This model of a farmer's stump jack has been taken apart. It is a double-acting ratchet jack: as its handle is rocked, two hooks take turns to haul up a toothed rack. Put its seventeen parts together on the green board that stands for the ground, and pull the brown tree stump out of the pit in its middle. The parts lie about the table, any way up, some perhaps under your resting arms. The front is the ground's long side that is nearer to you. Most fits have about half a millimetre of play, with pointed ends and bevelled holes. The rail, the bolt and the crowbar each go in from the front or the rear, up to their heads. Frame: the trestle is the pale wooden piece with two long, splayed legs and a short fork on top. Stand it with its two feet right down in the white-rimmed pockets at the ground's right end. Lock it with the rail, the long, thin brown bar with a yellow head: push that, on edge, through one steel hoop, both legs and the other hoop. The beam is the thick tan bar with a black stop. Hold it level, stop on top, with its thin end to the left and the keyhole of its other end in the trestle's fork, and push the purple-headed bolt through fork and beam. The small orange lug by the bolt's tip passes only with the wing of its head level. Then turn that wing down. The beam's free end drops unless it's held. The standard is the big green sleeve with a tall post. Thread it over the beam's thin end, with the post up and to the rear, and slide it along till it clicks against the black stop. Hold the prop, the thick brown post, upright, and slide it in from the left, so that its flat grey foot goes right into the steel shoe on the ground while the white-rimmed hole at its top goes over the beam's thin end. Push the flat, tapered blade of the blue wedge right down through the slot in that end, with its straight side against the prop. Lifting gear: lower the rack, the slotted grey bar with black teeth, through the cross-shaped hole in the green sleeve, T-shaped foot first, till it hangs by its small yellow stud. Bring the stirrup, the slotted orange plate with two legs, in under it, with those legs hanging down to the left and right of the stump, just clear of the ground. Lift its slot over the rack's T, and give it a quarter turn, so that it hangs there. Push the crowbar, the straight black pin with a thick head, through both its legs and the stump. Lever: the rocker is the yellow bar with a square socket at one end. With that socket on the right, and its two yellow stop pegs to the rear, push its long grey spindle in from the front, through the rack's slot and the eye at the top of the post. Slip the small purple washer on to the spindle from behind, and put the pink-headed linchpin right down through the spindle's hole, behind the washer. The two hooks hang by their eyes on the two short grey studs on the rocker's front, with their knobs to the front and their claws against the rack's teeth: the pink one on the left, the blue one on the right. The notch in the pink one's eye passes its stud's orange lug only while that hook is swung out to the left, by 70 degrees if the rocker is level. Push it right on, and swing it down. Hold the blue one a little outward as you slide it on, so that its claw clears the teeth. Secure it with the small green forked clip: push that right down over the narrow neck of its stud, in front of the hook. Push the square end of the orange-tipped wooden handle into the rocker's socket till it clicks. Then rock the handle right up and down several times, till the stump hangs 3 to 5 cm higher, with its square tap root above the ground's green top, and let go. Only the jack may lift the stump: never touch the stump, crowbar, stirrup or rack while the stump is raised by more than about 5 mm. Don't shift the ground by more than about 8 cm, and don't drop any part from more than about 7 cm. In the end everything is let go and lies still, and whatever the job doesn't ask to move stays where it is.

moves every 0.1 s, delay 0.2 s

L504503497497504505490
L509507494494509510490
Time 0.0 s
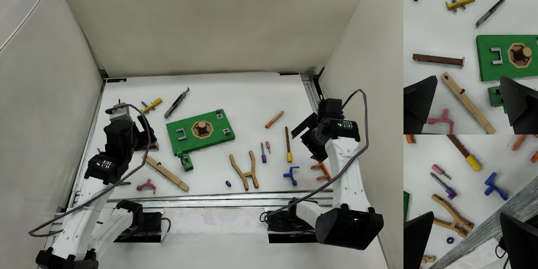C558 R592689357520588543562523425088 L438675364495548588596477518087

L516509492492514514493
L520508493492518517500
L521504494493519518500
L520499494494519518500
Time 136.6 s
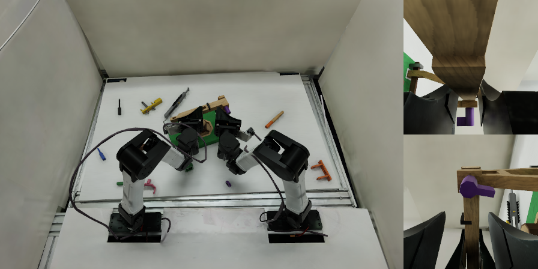C558 R516694402515496599496600505057 L492697406497498600498400498024

R498509506496503494500
R500508504496503494500
R500507503496503494500
R500507504496503494500
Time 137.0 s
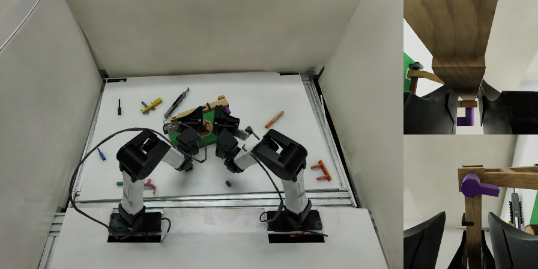C558 R515693403516495599496600505057 L492697406497498600498400498024

R500507504496502494500
R500506503497502495500
R501507501497501496500
R500505500498501497500
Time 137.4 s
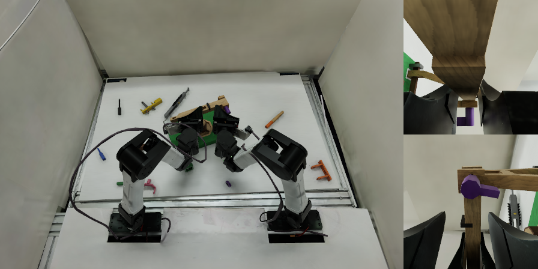C558 R515694403517497598498600504057 L492697406497498600498400498024

R500503500
hold
hold
hold
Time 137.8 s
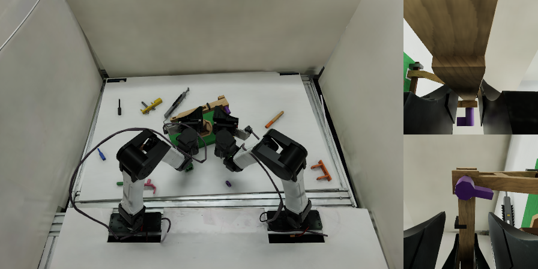C558 R516695403518498598501600502057 L492697406497498600498400498024

R498500507500499500510
R496501512500499500510
R496501512500499500507
R497501512
R498501510
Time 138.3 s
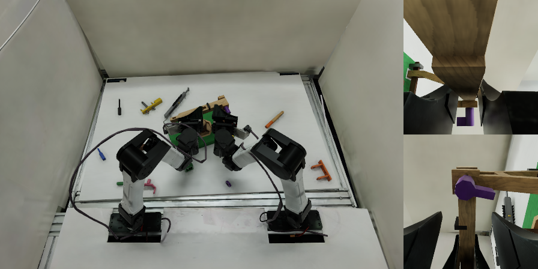C558 R514695406519498598501600502066 L492697406497498600498400498024

R497499511
R496500511
R496501508
R496501508
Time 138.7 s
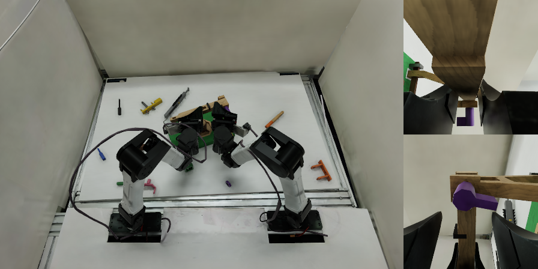C558 R515695409520498598501600502066 L492697406497498600498400498024

R497500508
R496499507
R497499505
R497500502
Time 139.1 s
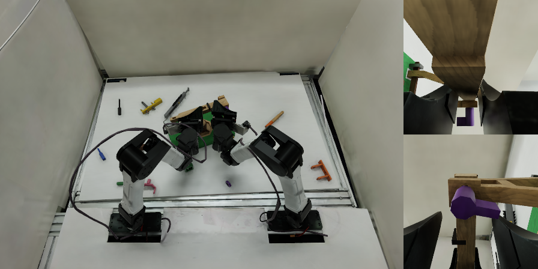C558 R515695411520498598501600502066 L492697406497498600498400498024

R496501501
R497501501
R497500501
R497500501
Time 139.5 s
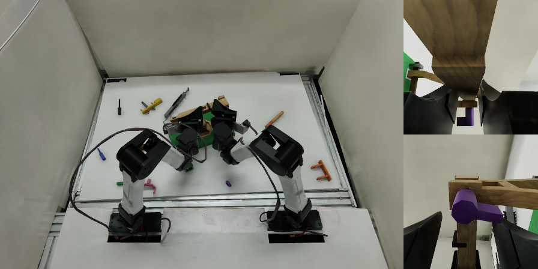C558 R514695411520498598502600501066 L492697406497498600498400498024

hold
R499500500500500501460
R500500500500500501460
R500500500500501501460
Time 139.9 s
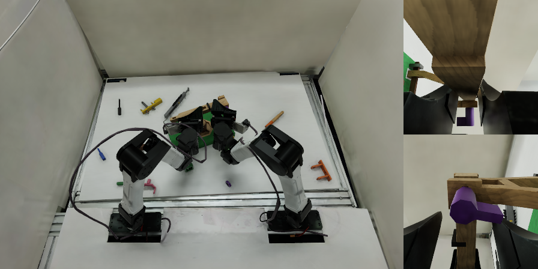C558 R514695411518498598502600501056 L492697406497498600498400498024

R500499500501501501472
R500499500501501501476
R500499500501501501477
R500499500500500501477
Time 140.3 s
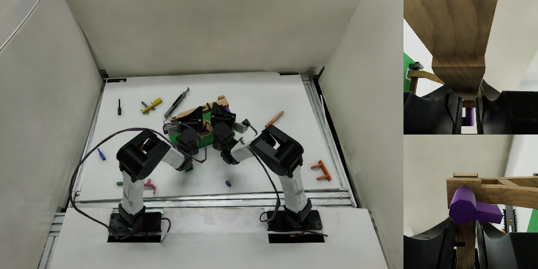C558 R514695411517498598502600501024 L492697406497498600498400498024

hold
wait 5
L500500500500500500523
L500501499500501500523
L499500500500500500522
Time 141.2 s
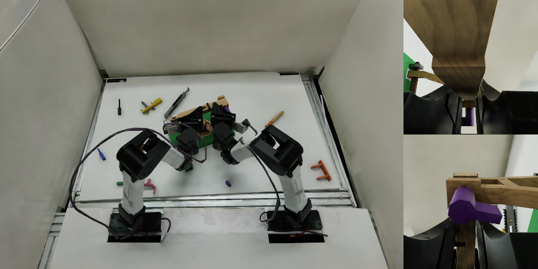C558 R514695411517498598502600502024 L492697406497498600498400498024

L499498500501500499500
L498497493
L498497486
L496497479
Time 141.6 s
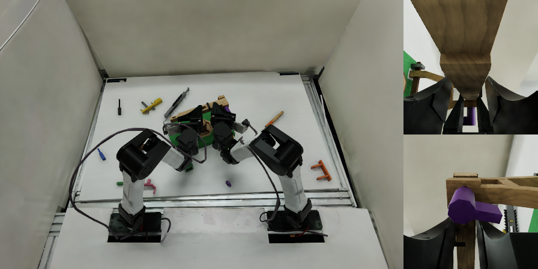C558 R514695412518498598501600501024 L492698406497498600498400498045

L494492476502499498500
L494497472500499500500
L492504470498498504500
L501489478499498504500
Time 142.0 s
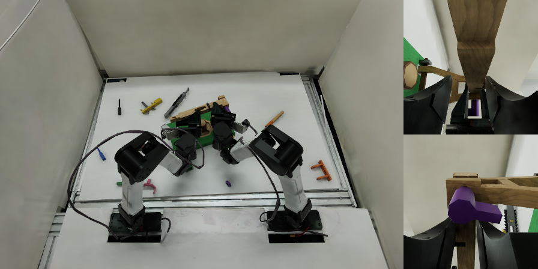C558 R514695412518498598501600501024 L490699399498499600500400499046

L510469488501497504500
L517445498503497502500
L521432504504497501500
L519431505502496502500
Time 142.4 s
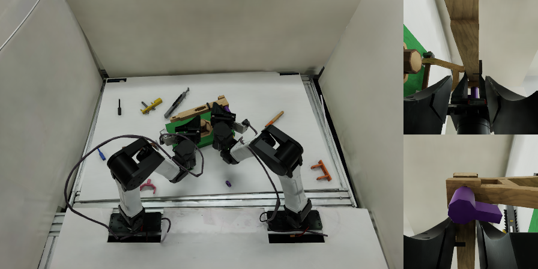C558 R514695412518498598501600501024 L491693393497498600502400499046

L516438503500496505500
L511450499495496509500
L509457496492497511500
L508465490489498514500
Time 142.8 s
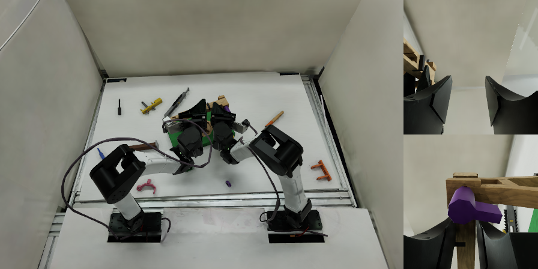C558 R514695412518498598501600501024 L497669394494492600500400492046

L509471484487499516500
L509497480484500521500
L507519479482500524500
L503537479481500527500
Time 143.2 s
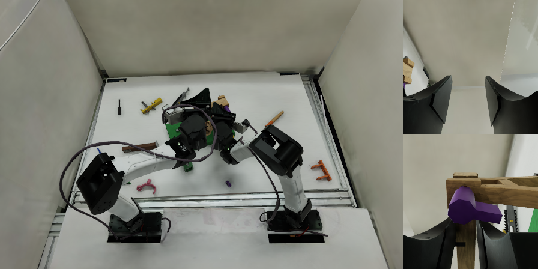C558 R514695412518498598501600501024 L500654390495498600507400498046

L500541479481500528500
L495534477483500526500
L491526475485499524500
L486521474486499524500
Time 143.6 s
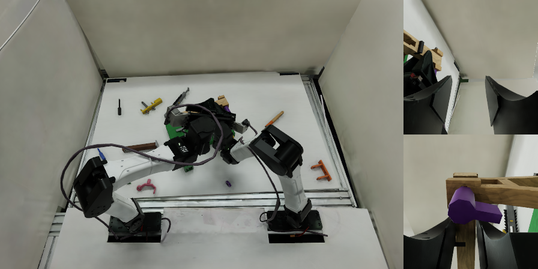C558 R514695412518498598501600501024 L501665383496514599534407515046

L483520472487499525500
L479518472488499525500
L476517471489499526500
L474513472491499525500
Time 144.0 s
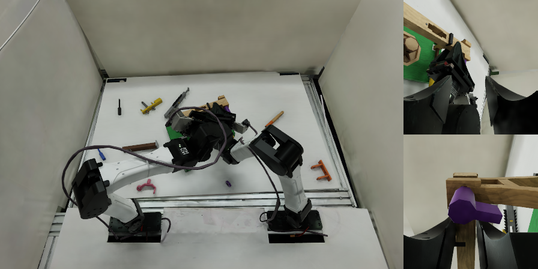C558 R514695411518499598501600501024 L499672374495526596555420525046

L474509473492499524500
L476510476493499522500
L477512479494499521500
L478518481494500522500
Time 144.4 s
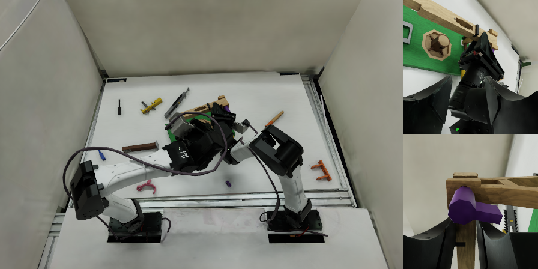C558 R514695411518499598501600501024 L494677366491535593572437530046

L479524482494500523500
L481530481493501524500
L482538481492502525500
L485546481491503524500
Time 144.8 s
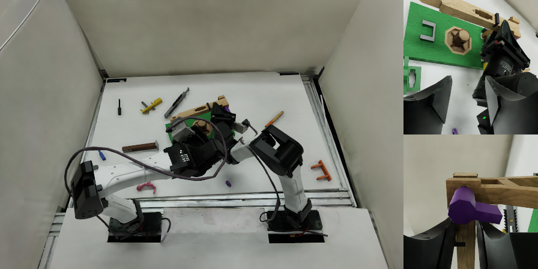C558 R514695411518499598501600501024 L490682360488540591583453531046

L487551482490503522500
L490545484491502518500
L492545484491502515500
L493546484491501514500
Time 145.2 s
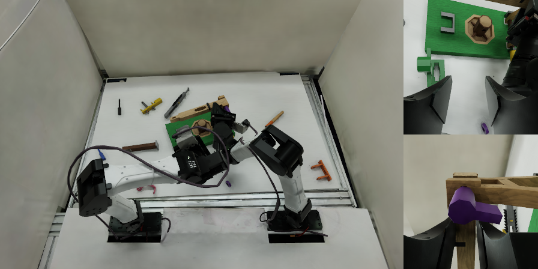C558 R514695411518499598501600501024 L487694355484545588591474531046

L492550484490501513500
L492550487491500512500
L491546490493500511500
L494539494496499508500
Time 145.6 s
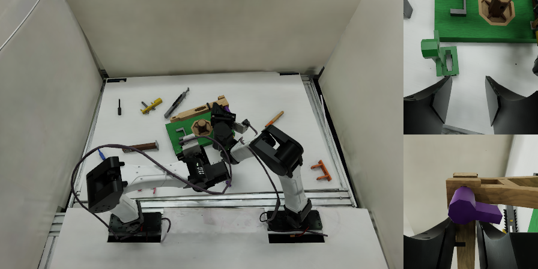C558 R514695411518499598501600501024 L485707350480551584595488530046

L496529496498499506500
L494522500499498504500
L492517503500497503500
L489514504501497503500
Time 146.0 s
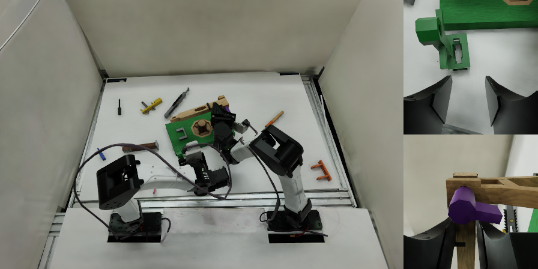C558 R514695411518499598501600501024 L484717349477553581595496530046

L489513504501497504500
L488512505501496505500
L488511506501496505500
L487511507501496505500
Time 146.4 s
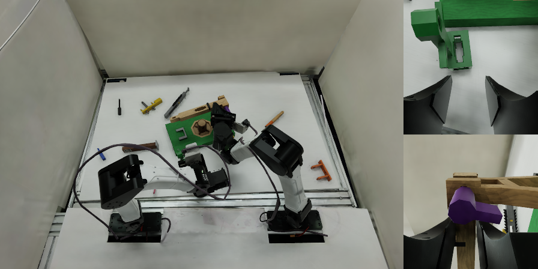C558 R514695411518499598501600501024 L483720349476553581595496531046

L486510507501496505500
L488508505501497505500
L490506503501498505500
L491505502501499505500
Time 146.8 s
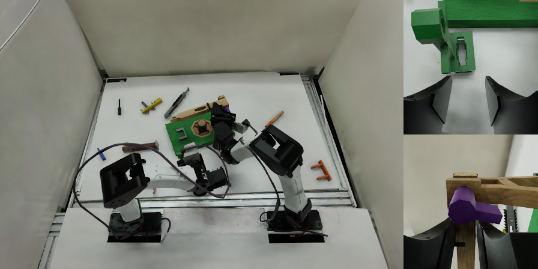C558 R514695411518499598501600501024 L481722351474553581594496533046

L491504502501499506500
L492503502501499506500
L492502502501499506500
L492502502501499505500
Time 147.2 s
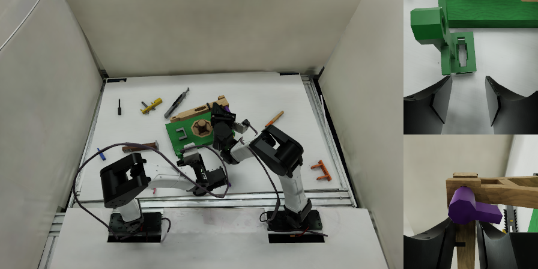C558 R514695411518499598501600501024 L481722351474553581594496533046

L494499502501499503500
L495498502502499503500
L496498501
L498498501
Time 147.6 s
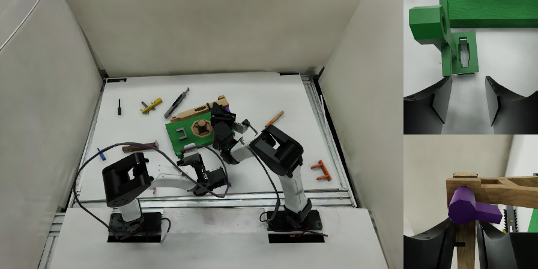C558 R514695411518499598501600501024 L480723351472553580594498534046

hold
L501498500
L502499500
L503499500
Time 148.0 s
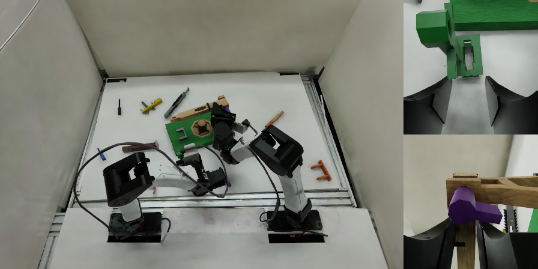C558 R514695411518499598501600501024 L478723351470551581594501534046

L503499500
L503499500
L503499500
L502499500
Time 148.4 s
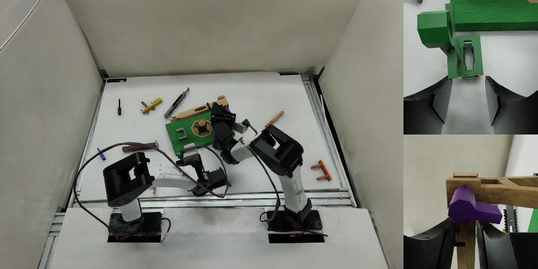C558 R514695411518499598501600501024 L478723351470551581594501534046

L502499500
L503507504500499498516
L503513508500498497516
L504517510501498497512
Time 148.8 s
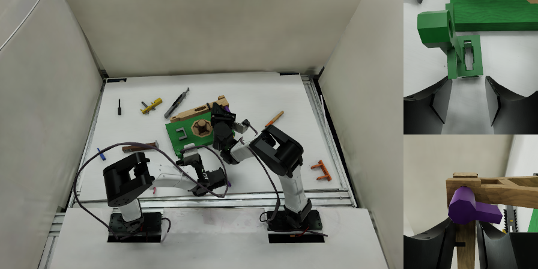C558 R514695411518499598501600501024 L478723351470551581594500534050

L502518511501497497500
L501515508
L497513506
L494512504499500501500
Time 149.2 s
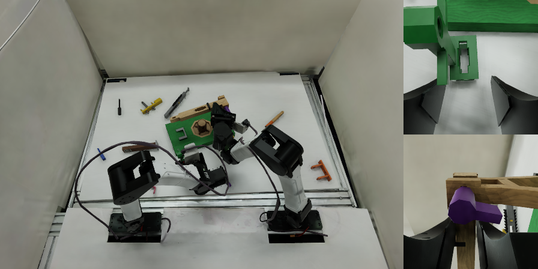C558 R514695411518499598501600501024 L480727354470551581593497537061

L491513503
L489514503498500504500
L489514502498500504500
L490513502498500504500
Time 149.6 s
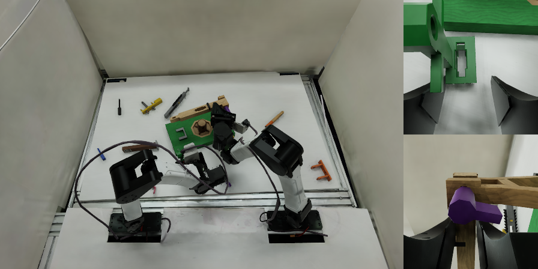C558 R514695411518499598501600501024 L479729355469551581592496538061

L491510501498500503500
L493508500498500503500
L493506500498501503500
L494506499498501503500
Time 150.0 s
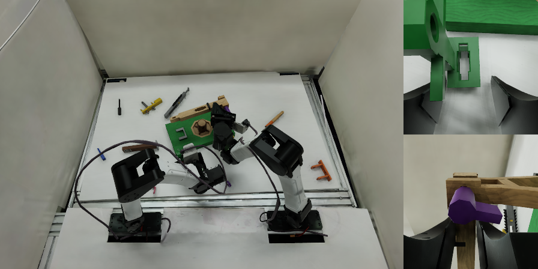C558 R514695411518499598501600501024 L478730356468551580592497539061

L494506499498501503500
L494506499498500503500
L494505499
L496504499
